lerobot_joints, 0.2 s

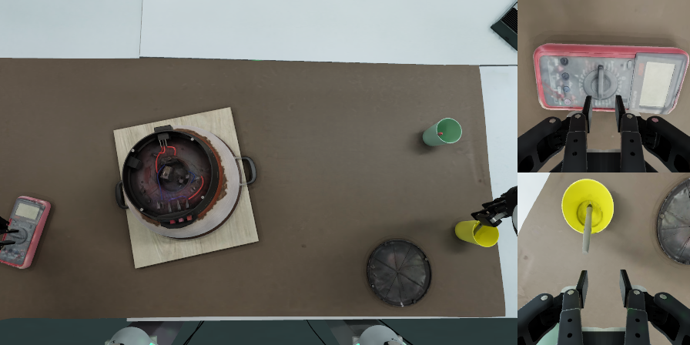R joints -7 -5 -14 -123 -5 110 129, 446 -586 157, -18 -3 -98, -56 83 8, 40. L joints 5 -7 27 -140 2 133 -43, 376 682 73, -1 -3 -100, 98 -22 0, 29. Camera 458 10 879, 12 -2 -99, 0 -100 2
{"right_j1.pos": -6.7, "right_j2.pos": -4.7, "right_j3.pos": -13.8, "right_j4.pos": -123.1, "right_j5.pos": -5.0, "right_j6.pos": 110.1, "right_j7.pos": 128.6, "right_grip.pos": 45, "left_j1.pos": 5.5, "left_j2.pos": -7.1, "left_j3.pos": 26.7, "left_j4.pos": -139.7, "left_j5.pos": 2.0, "left_j6.pos": 132.5, "left_j7.pos": -43.0, "left_grip.pos": 33}

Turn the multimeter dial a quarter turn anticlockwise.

{"right_j1.pos": -8.0, "right_j2.pos": -7.4, "right_j3.pos": -14.3, "right_j4.pos": -125.8, "right_j5.pos": -11.0, "right_j6.pos": 112.5, "right_j7.pos": 128.1, "right_grip.pos": 46, "left_j1.pos": 5.8, "left_j2.pos": -7.4, "left_j3.pos": 26.8, "left_j4.pos": -140.0, "left_j5.pos": 3.5, "left_j6.pos": 133.8, "left_j7.pos": -42.1, "left_grip.pos": 34}
